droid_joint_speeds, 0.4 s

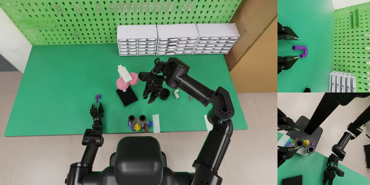R joints -96 -32 95 -82 -46 22 91, 429 -54 356, -52 38 -77, 81 52 -29, 38. L joints 4 18 -12 -78 23 -5 19, 536 322 30, 94 20 -26, 21 -98 0, 39. Camera 28 -7 1248, 45 0 -89, 0 -100 0

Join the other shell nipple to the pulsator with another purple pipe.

[0.00, 0.00, 0.00, 0.00, 0.00, 0.00, 0.00, 0.64, -0.17, -0.03, -0.01, 0.24, -0.01, -0.05, -0.06, 0.64]
